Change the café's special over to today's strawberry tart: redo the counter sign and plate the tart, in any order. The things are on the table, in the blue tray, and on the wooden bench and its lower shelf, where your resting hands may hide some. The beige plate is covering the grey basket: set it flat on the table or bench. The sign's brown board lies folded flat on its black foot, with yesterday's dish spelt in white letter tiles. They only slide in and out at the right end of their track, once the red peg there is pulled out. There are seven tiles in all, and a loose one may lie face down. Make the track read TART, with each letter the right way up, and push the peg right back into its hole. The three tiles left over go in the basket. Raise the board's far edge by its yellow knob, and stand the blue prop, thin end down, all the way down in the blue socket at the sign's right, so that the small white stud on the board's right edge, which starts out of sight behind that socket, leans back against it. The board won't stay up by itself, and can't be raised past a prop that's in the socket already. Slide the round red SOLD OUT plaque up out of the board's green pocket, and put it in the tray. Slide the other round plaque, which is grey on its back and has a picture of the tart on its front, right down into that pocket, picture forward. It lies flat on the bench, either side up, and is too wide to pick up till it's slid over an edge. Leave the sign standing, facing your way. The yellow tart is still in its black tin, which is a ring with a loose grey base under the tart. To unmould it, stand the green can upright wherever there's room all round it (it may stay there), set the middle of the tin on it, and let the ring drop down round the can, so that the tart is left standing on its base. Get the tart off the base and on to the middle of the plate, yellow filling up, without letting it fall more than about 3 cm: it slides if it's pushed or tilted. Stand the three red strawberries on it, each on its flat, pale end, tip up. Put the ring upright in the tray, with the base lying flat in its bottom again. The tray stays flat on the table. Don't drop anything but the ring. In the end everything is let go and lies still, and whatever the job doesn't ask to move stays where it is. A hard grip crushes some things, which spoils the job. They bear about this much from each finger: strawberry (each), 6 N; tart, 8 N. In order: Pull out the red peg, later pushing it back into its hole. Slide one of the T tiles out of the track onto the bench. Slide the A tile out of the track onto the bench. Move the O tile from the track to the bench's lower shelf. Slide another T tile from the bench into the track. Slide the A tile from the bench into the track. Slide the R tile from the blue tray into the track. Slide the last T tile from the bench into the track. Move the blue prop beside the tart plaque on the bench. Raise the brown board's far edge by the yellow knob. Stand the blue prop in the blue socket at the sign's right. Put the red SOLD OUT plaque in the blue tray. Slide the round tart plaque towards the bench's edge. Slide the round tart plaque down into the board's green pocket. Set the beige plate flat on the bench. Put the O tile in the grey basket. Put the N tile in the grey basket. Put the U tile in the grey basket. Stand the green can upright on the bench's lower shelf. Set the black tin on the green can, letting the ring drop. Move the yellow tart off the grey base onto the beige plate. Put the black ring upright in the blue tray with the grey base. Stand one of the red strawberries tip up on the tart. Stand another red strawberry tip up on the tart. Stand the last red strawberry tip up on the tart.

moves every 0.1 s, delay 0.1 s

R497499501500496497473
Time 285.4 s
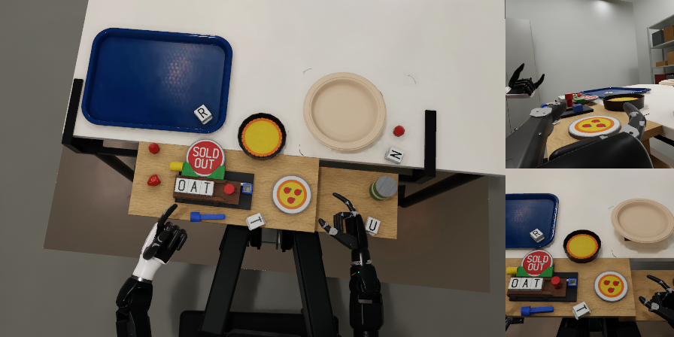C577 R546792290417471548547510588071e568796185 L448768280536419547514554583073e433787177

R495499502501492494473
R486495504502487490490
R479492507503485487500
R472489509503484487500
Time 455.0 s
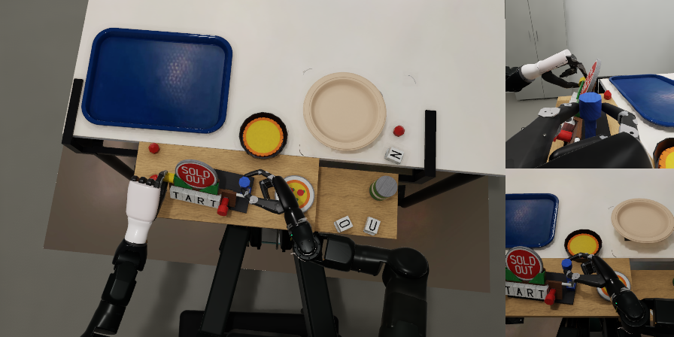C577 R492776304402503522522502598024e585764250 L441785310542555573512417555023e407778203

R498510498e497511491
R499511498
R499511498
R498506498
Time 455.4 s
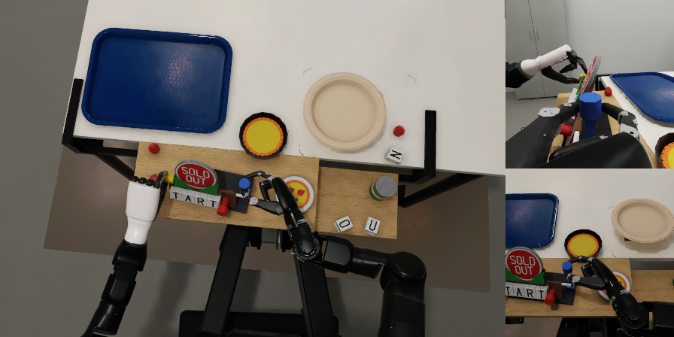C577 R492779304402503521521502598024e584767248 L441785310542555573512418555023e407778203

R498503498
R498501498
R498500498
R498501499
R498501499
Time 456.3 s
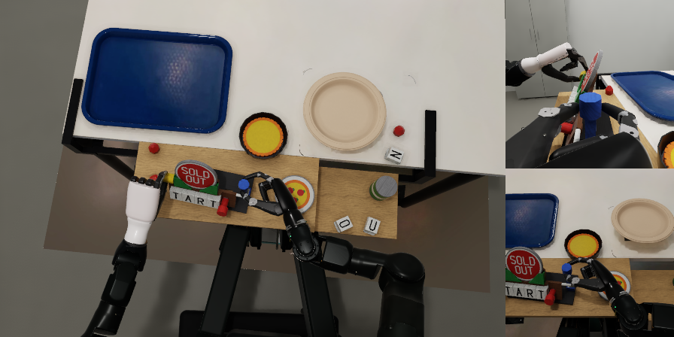C577 R492780303402503521521502598024e584768247 L441785310542555573512418555023e407778203

hold
R501502499500501500490
R503504499499503501490
R503507500499503501490
R503508501
R502505501
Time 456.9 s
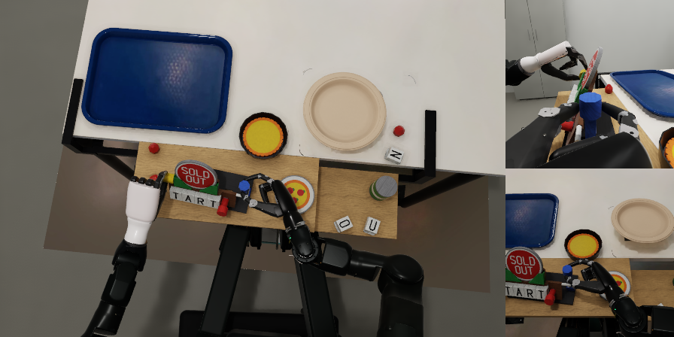C577 R492782303403502522523503597024e583769246 L441785310542555573512418555023e407778203

R501505501
R501506500
R500506500e498507494
R500504499e498506495
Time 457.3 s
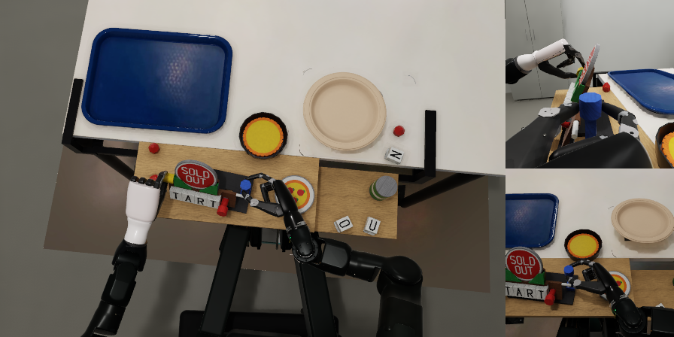C577 R493783304403502523523502597024e583770245 L441785310542555573512418555023e407778203

R501503500
R501502500
R500502500
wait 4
R500504500
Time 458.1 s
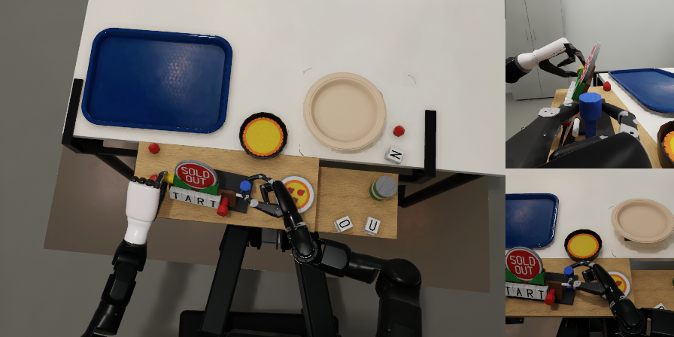C577 R493784303403502523523503597024e583771244 L441785310542555573512418555023e406778203

R500507500
R500507500
R500506500
R499507499
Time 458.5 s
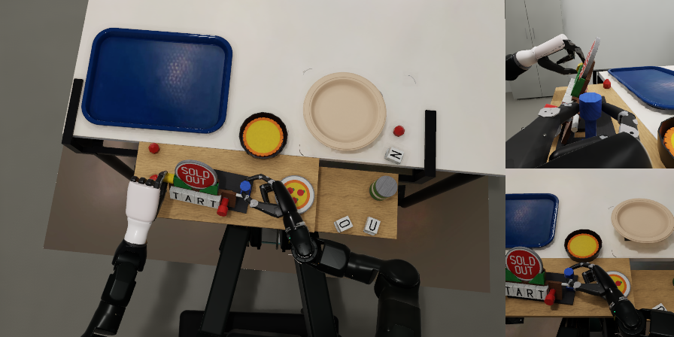C577 R492786304403502524524503597024e582772244 L441785310542555573512418555023e406778203

R499506499
R499503499
R500502499
R500502499499500500517
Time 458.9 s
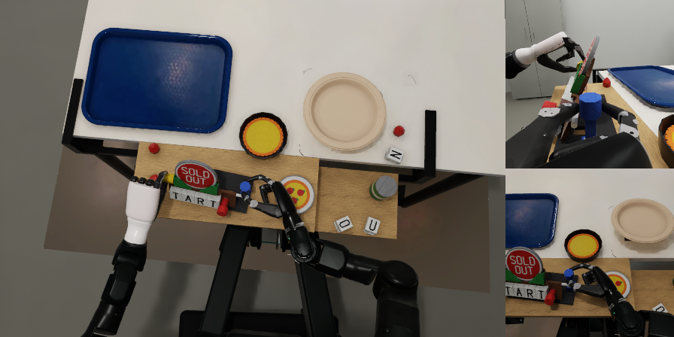C577 R492788304403502524524503597024e581773243 L441785310542555573512418555023e406778203

R500502500499500500517
R500501499500500500510
hold
hold
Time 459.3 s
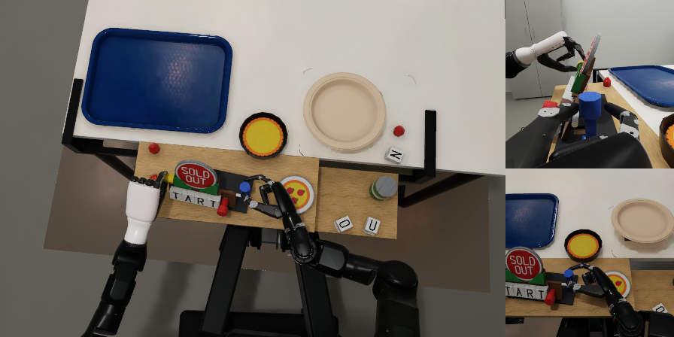C577 R492788303403502524524503597031e582773243 L441785310542555573512418555023e406778203

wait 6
R509496499 L502500503497500501490
R517493497 L503500506494500502490
R529492497 L503500508491500502490
R535496498 L503500508491501502490
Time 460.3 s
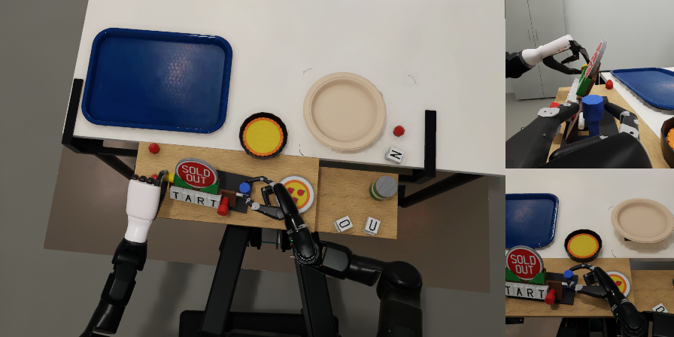C577 R495786302403501522522503597032e585772242 L441786311540559570513421560023e406778203

R527498500 L503499506495501501490
R522499499 L503498505496501501490
R519498497 L503499505495501501490
R518498496 L502500505495501501490
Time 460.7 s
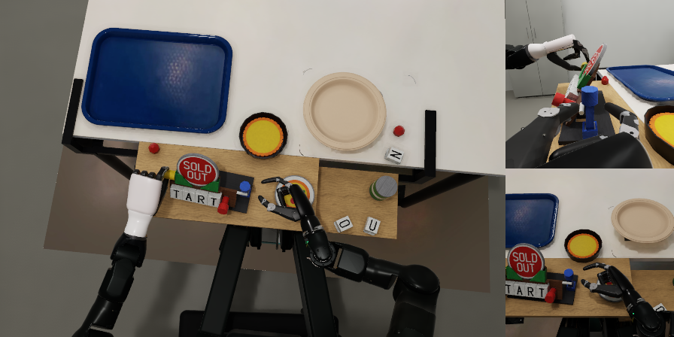C577 R504785300403502523523502597032e593769240 L441787313539567563514427567023e404776206

R517499498 L502499504496500501490
R511499499 L502499503
R508498499 L502499503498500501490
R508497498 L502500503497501501490
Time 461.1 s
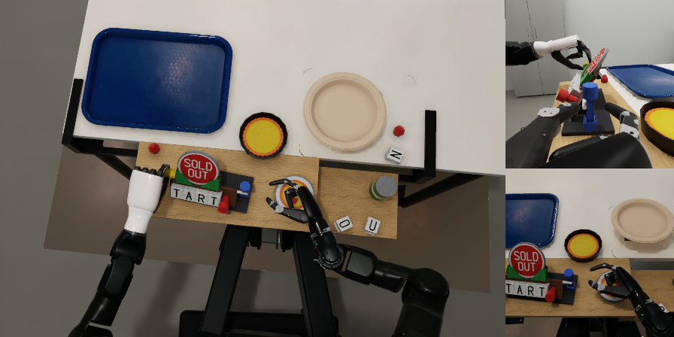C577 R509785300403503523524503597032e597768238 L442787313539569561515430570023e403775208

R509497498 L502501503497501501490
R509498499 L502500503497501501490
R509497499 L502500503497501501490
R508497499 L502499503
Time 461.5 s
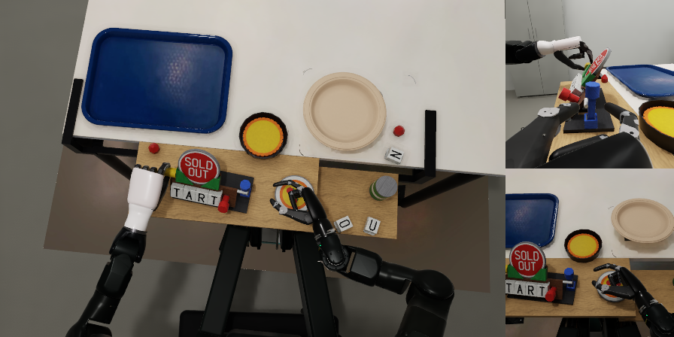C577 R511784299403503523523503597032e599768238 L442787314538572558515433573023e403775209

R506498500 L502499502
R503499500 L502499501
L502499501499500501526
L502499501499500501526
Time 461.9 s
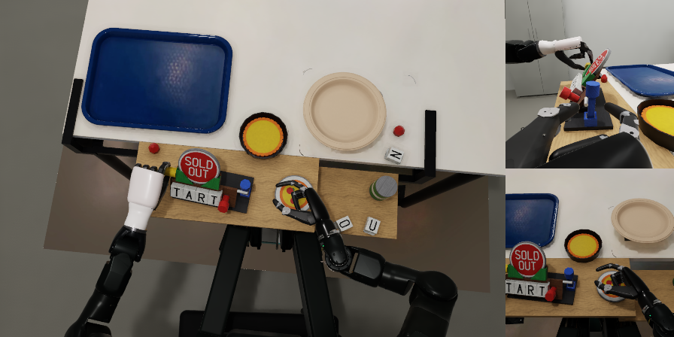C577 R513784299403503523524503597032e601767237 L442787314538573557516434574024e403774210

L501499501500500500515
L500497502501500500505
L499498501
hold
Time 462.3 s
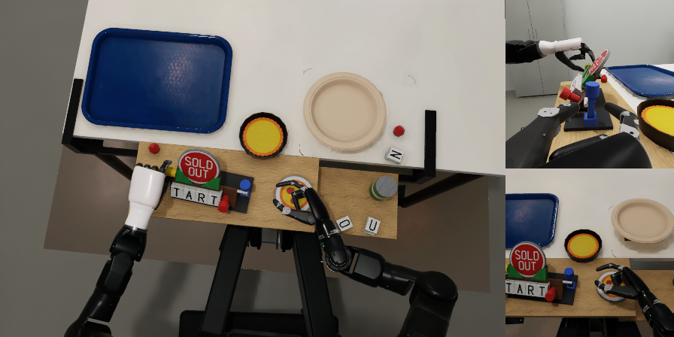C577 R513784299403503524524503597032e601767237 L442788314538574556516435574038e402774210

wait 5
L495492493
L490483486
L488482487494499499487
L490485491487499498487
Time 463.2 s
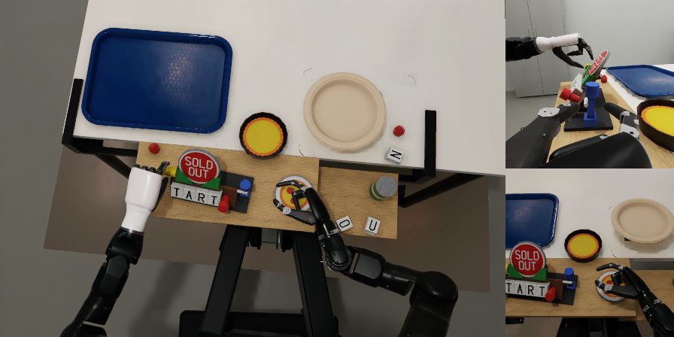C577 R513784299403502524524503597032e601767237 L441783312539574555517436575038e400772210

L494488498484499497494
L497488504483500497500
L500488509483500497500
L500487512483500497500
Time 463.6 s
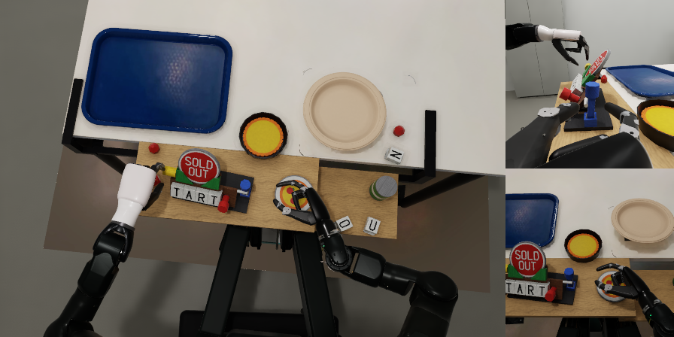C577 R513784299403502524524503597032e601767237 L439782310542584534513457589031e395766214

L501488513483500497500
L501490513482500497500
L503490513482500497500
L503490515483499497500e508486538
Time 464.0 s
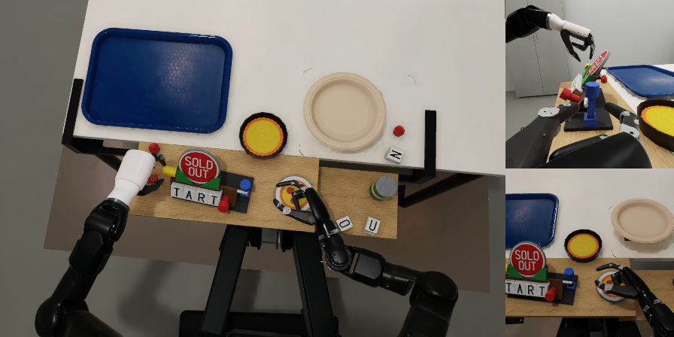C577 R513784299403502524524503597032e601767237 L440780312547588510512482598031e393759227

L504490515483499496500e511487538
L506490515483500495500
L508491515482500495500
L508492515482500496500
